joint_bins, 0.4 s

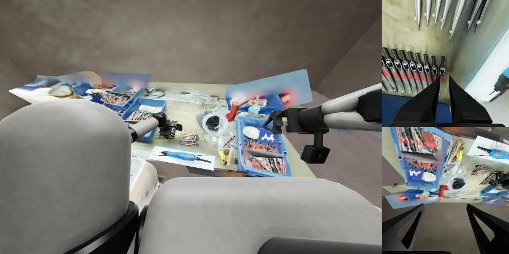R joints 49 77 110 -142 18 -67 -87, 320 -244 358, 56 3 -83, -1 100 2, 89. L joints -32 38 -45 -88 -32 34 -71, 532 223 31, 0 0 -100, -100 -8 0, 19. Torso joints 640. Base. Camera 63 60 621, 69 0 -72, 0 -100 0

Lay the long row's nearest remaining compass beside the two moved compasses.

128 128 128 128 128 128 128 252 129 126 128 131 127 127 129 52 128 128 128 128
